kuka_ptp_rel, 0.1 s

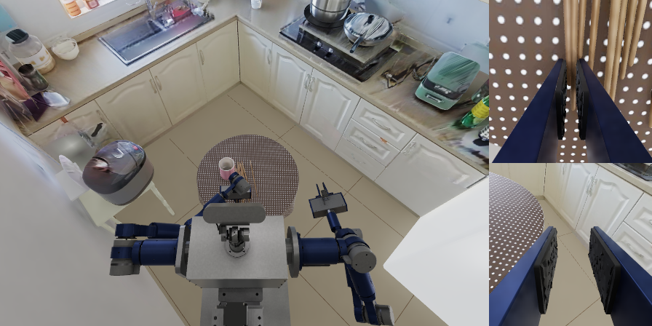R joints -139 69 119 -145 34 34 -14, 383 -392 171, 92 2 -39, 13 -96 25, 24. L joints -103 -125 133 -67 15 101 -51, 371 35 12, 1 0 -100, 4 -100 0, 6. Camera -181 -37 1381, 50 2 -86, 0 -100 -2

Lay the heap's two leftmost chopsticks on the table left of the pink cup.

R: GRIP(23.8)
L: PTP_REL {A1 0.74, A2 0.12, A3 1.29, A4 -2.23, A5 0.65, A6 1.13, A7 -0.20}
L: GRIP(0.0)
